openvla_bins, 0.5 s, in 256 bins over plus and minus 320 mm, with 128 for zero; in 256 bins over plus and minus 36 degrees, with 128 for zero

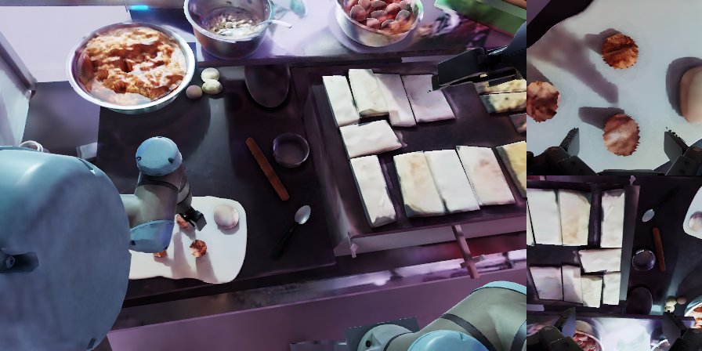R 287 -136 481, -15 0 99, -98 12 -15, 87. L -209 106 864, -8 45 89, -81 -55 20, 88. Camera 1056, 8 -45 -89

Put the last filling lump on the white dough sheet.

128 128 128 128 128 128 255 128 125 123 128 128 128 255
